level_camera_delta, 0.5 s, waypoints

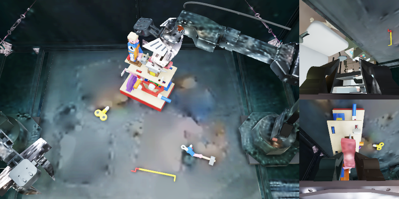R 44 718 506, -24 96 12, -46 -1 -89, 19. L -265 721 118, 48 78 -41, 63 2 78, 40. Camera 961, 1 89 45, 100 -1 0

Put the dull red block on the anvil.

R494518501500499500481 L500500500500500500499
